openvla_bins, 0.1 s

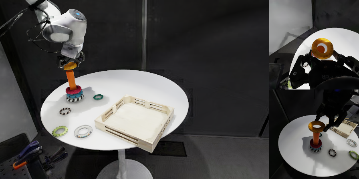R -370 -125 900, -40 53 74, 70 -34 63, 87. Camera 528, -1 -88 -48

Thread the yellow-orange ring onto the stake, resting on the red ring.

128 133 131 128 128 128 136
